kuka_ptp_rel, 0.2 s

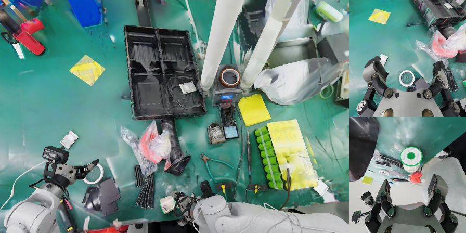R joints -43 -40 7 -134 119 31 -56, 170 -11 110, -1 49 -87, -88 -41 -22, 104. L joints 109 -79 -121 -132 52 -28 -61, 360 342 213, 78 -23 -59, -27 -96 1, 120. Camera 315 -5 972, 25 0 -97, 1 -100 0

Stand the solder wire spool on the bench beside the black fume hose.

R: PTP_REL {A1 -0.80, A2 -0.73, A3 -0.26, A4 -0.03, A5 -0.44, A6 -1.84, A7 -0.88}
R: GRIP(104.0)
